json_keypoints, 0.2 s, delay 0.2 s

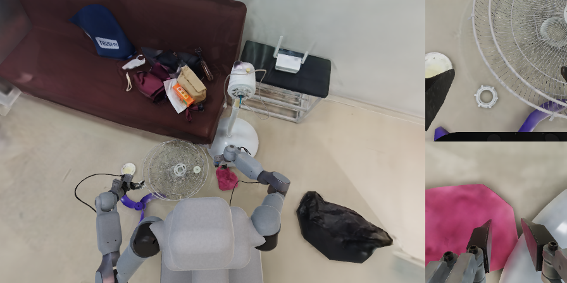R 393 -90 29, -8 20 -98, 98 17 -5, 32. L 301 454 230, 53 -22 -82, -37 -93 1, 101. Camera 72 -32 1556, 33 0 -95, -4 -100 -1
{"right": {"points": [403.0, -113.7, 145.9, 367.9, -94.3, 29.9, 418.8, -85.6, 27.4]}, "left": {"points": [238.3, 480.2, 328.4, 278.8, 397.9, 230.0, 324.0, 510.5, 229.3]}}

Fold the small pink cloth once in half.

{"right": {"points": [401.6, -114.9, 132.8, 368.1, -95.6, 16.7, 415.2, -87.7, 14.3]}}
